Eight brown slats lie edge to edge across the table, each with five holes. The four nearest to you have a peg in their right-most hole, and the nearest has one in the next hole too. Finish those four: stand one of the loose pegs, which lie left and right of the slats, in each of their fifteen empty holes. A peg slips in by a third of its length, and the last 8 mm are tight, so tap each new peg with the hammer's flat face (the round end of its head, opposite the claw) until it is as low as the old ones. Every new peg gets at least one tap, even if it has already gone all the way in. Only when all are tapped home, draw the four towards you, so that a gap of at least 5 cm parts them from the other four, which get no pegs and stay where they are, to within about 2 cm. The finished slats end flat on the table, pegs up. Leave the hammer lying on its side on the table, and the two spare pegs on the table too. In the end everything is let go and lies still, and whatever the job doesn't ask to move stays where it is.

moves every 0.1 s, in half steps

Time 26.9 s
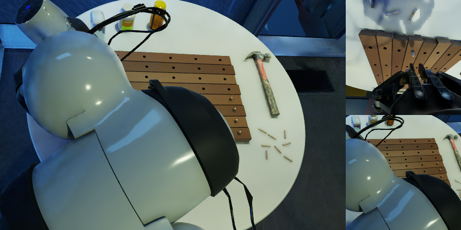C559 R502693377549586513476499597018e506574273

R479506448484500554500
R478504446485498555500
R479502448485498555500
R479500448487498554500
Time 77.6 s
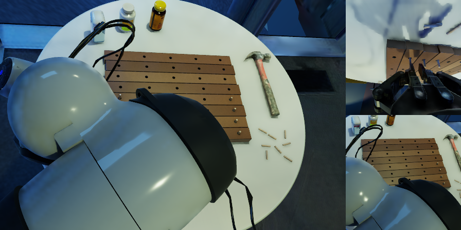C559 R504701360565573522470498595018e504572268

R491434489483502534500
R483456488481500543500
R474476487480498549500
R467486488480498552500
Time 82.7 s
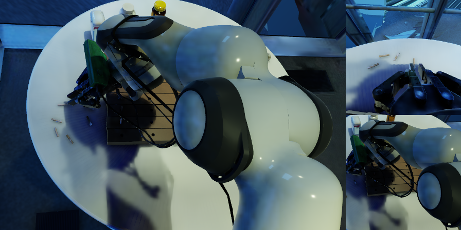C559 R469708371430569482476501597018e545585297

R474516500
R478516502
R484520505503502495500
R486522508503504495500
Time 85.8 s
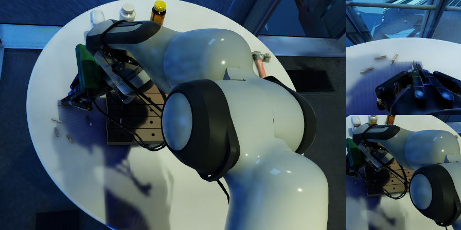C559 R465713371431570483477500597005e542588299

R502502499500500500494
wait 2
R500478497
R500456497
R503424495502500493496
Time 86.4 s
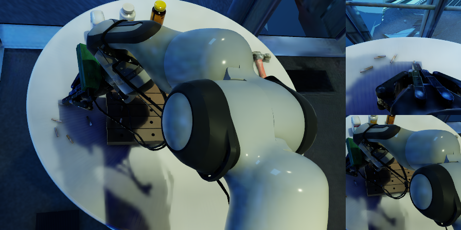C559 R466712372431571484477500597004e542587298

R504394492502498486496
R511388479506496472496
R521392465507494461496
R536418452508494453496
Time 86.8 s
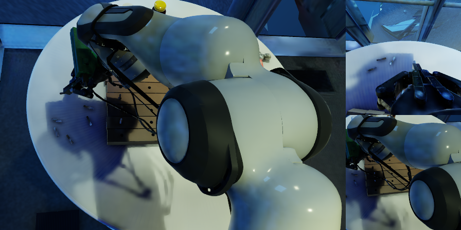C559 R467700373441580486476499597004e538578292

R546442446510496449496
R555464444511496446496
R558476444512496447496
R559480446512498447496
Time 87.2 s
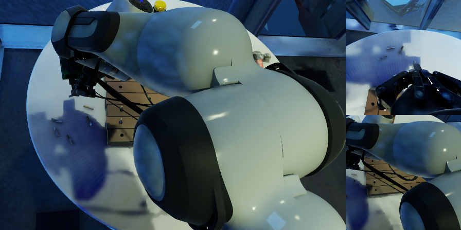C559 R475695369466593491474500597004e531568282

R559482449513498449496
R559482449513498449496
R556482448514496450496
R554482449514496450496
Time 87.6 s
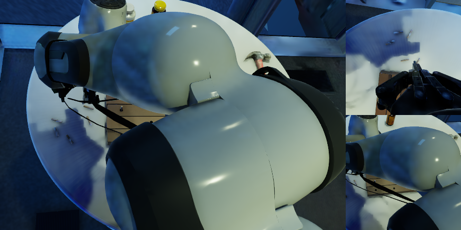C559 R483694364493600497473501596004e526563274

R554484449514496450496
R553486451514496450496
R554488449514496450496
R556488448514496450496
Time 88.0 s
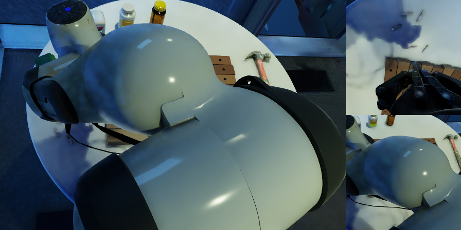C559 R490693360519598507471498596004e521561268

R558488447512498450496
R559488446510498449496
R559490449512498447496
R557498453512498450496
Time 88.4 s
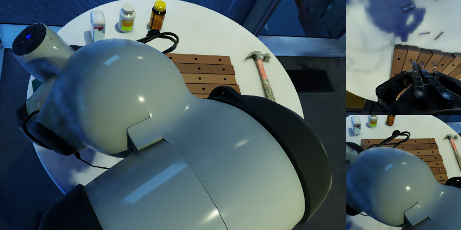C559 R498693354543589515470499595004e516561263

R554508455511496453496
R547520463511498459496
R539528472507498464496
R532530480505498471496
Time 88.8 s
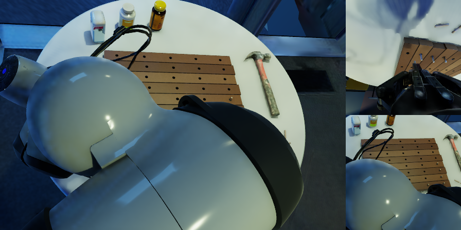C559 R504696350558578521469498595004e511562261

R524526486503498478496
R521522491501498482496
R517516492500500484496
R513510494500500487496
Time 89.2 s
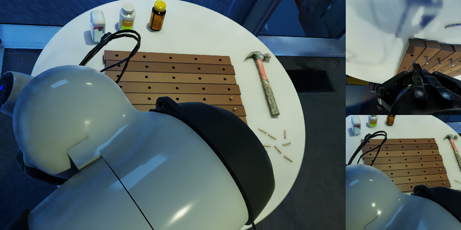C559 R507700348563574522469499595004e507565262

R509510495501498489496
R506512498500498490496
R505510496498498491496
R503508498498498491496
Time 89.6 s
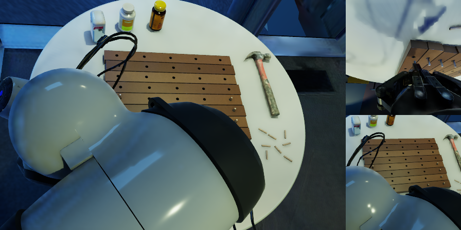C559 R507702348565573522469499595004e506566263

R503506500499498493496
R503504500499498493496
R502502499498498494496
R500502500498498494496
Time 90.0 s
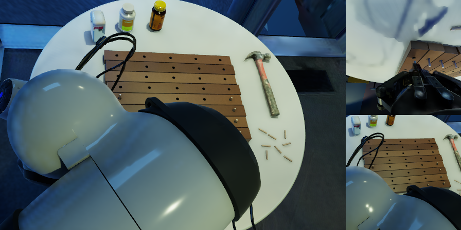C559 R507702348565572523468499595004e506567263

hold
hold
hold
hold
R498500497
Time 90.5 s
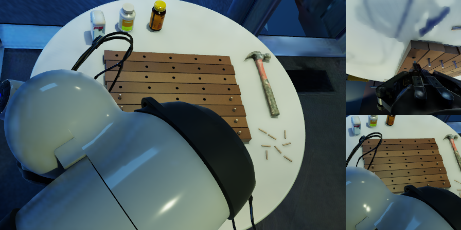C559 R508702348567571523468500595004e505567263

hold
hold
hold
hold
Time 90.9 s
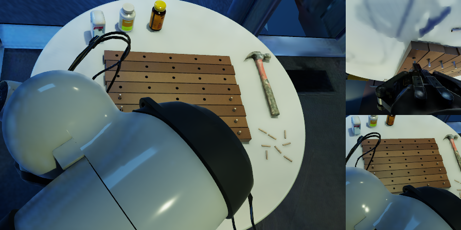C559 R507702348567570523468500595004e505568263

hold
hold
hold
hold
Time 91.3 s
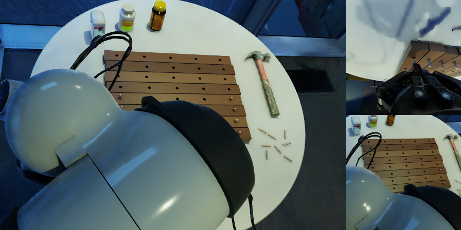C559 R508703348567571522468500595004e505568264

hold
R499500498
hold
R502502499
R502504499
R502506499
R502508499
R502510499
R502512499
R502512499
R502512499
R502512499
R500512500
R500510500
R498508501
R497506502
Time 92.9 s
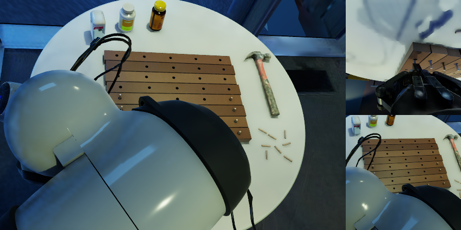C559 R508704347567570522468501595004e505568264

R497504502
hold
hold
hold
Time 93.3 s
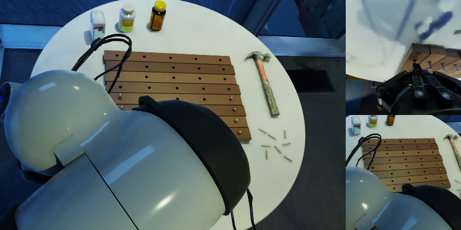C559 R508704348567571522467501595004e505568264

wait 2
R500502500
hold
R500504500
R500504500
R500504500
R500504500
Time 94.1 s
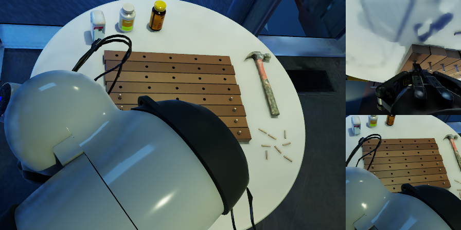C559 R508705347567571522468500595004e504569264

R500506500
R500506500
R500508500
R500508500
R501508502
R501504502
hold
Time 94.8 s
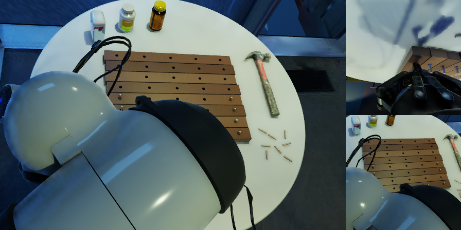C559 R507706347567571523468500595004e504569265

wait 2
R501502502
R501504502
R501502502500500500514
R501502502500500500514
R500502500500500500513
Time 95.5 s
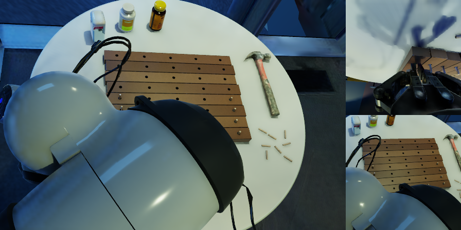C559 R508706347567571522468500595015e504570265

R500500500
R498480501
R498460501
R497438500498502507500
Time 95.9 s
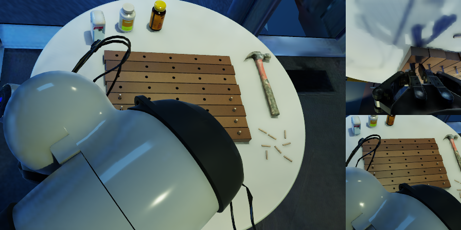C559 R507705348566571523468499595018e504569265

R499420498494502512500
R495420494489506524500
R492430486483508534500
R484452480479508545500
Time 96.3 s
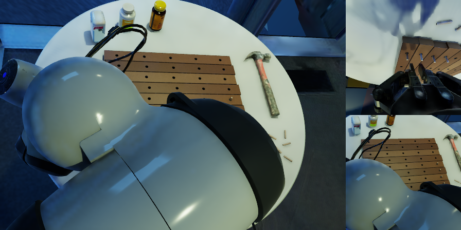C559 R505697352559578520471498596018e510564263

R473470478480508552500
R464484477479508555500
R460490478481508553500
R457492481482506555500
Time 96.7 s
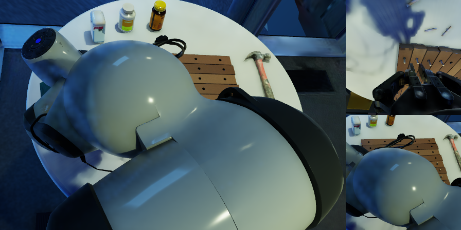C559 R500695352537592510477499597018e518559264

R454492483484506554500
R454490483485506555500
R454490483487508554500
R453488486488508556500
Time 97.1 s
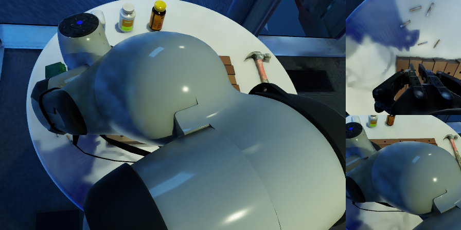C559 R494695353512599502483500599018e524558266

R453488486489508554500
R454488488492510555500
R454488488492510555500
R454488488494510553500
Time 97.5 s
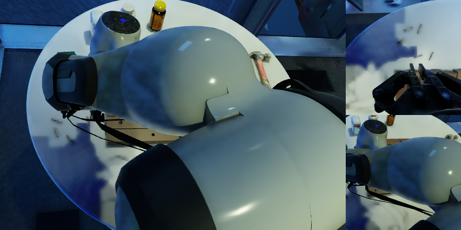C559 R487695354484599498490501599018e529558268

R456490489495512552500
R454494490498512552500
R454498493500514551500
R452510494501516550500
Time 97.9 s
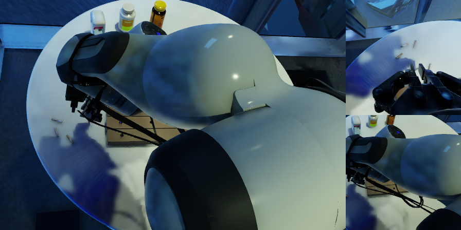C559 R481694354458591499498501600018e534558271

R453518496502518547500
R456530496502518544500
R459538499504518540500
R462544500503520533500
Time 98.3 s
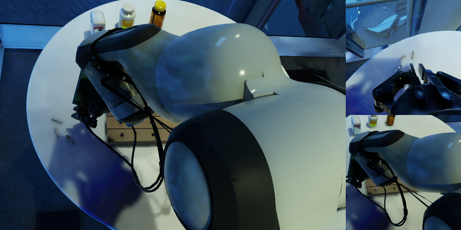C559 R476698355439579505509501600018e538561276

R466544502504518528500
R471534502505514519500
R474528505506512513500
R477520506505510509500
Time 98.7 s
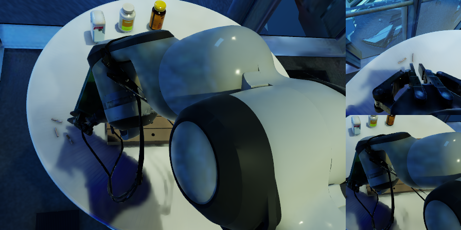C559 R473704354433573510516501599018e540565281

R477518506503510508500
R481514505502508506500
R484514502504508505500
R487516503502508503500
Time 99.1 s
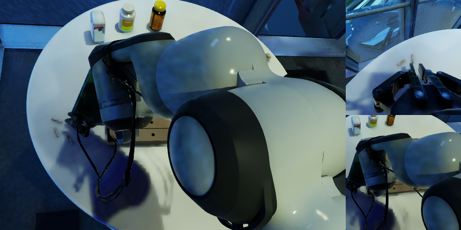C559 R471706355432572513521501598018e540567283

R488514501502506503500
R488512501
R491510502
R491506502
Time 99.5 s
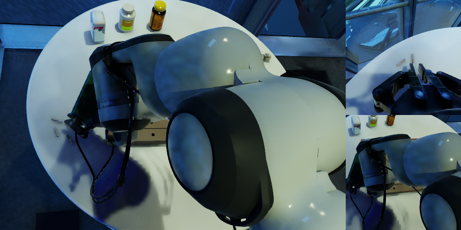C559 R471708355431571514522502598018e540569284

R491504502
R492502499
R492500499
R492500499
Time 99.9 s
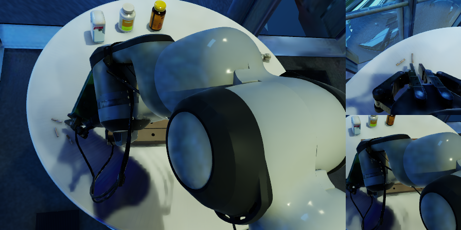C559 R471708355431571515522501597018e540569285

R492500499
R493500498
R496500498
hold
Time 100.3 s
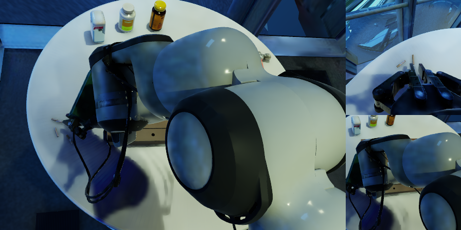C559 R470708355431571516523501597018e540569285

hold
hold
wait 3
R485504504500496500500
R474506505500494500500
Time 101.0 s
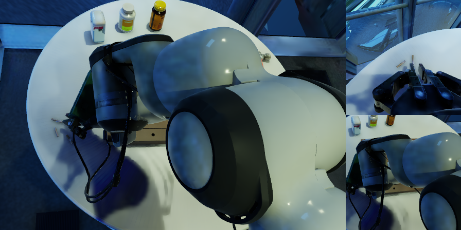C559 R469708355431570516522500597018e540569285

R472506507500494500500
R472512507499492498500
R475516504500492497500
R478516505499492496500
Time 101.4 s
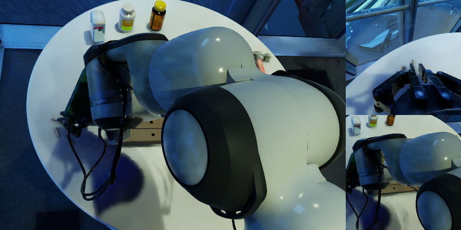C559 R465709357430570515520500598018e539571287

R482520504498494497500
R487520503498494497500
R493520501
R496518501
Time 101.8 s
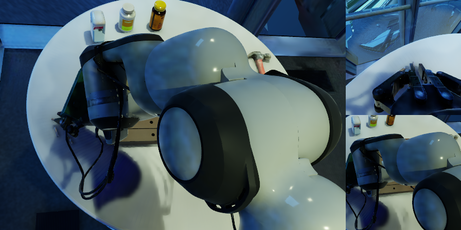C559 R464711357429569513519500598018e538573288

R497516500
R499514498
R499512498
R499512498
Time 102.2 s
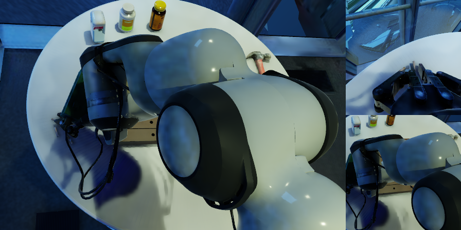C559 R463712357429569513519501598018e538574289

R499510498
R500510497
R500508497
R500508497
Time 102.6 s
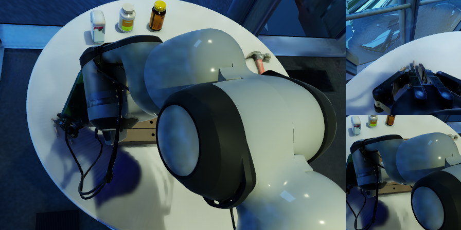C559 R463713357429570513519501598018e538575290

R500506497
R499506498
R500506500
R502504499
R503504500
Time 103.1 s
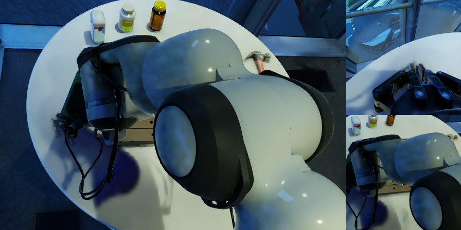C559 R463713357430570512517500599018e537575290

R504504499
R504504499
R504504499
R504504499
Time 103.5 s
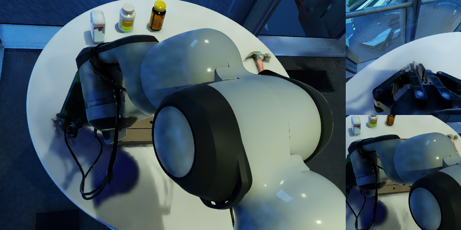C559 R463713357430570512517500599018e537575289

R504504499
R503504498
R503502498500500500482
R503502498500500500482
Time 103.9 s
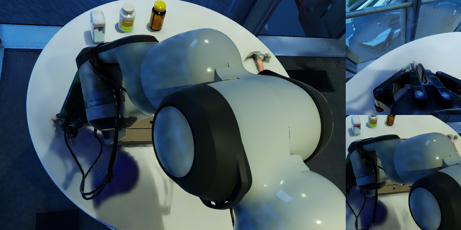C559 R463713357430570512517500599010e537575289

R504502499500500500484
R504502499500500500494
R504502499
R504502499
R504480499
R504456499
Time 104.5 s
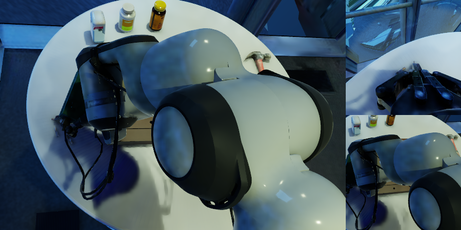C559 R463713357430571512517500599004e537574289

R507426499499500493496
R507394499497498487496
R519384498496494472496
R532386498495492461496
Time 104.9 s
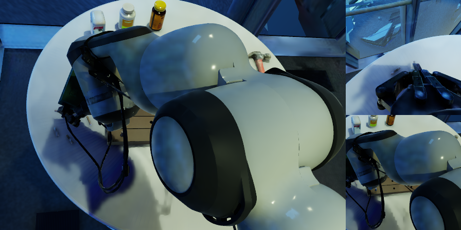C559 R466704361437577509515500599004e535569284

R550410499494492454496
R564434500493492449496
R574458500492492451496
R580472501489492450496
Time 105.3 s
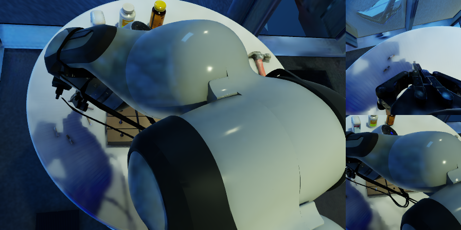C559 R475696364460591506510498600004e530563275

R578480505490492452496
R574480510492490451496
R570478514493490452496
R566478516493490452496
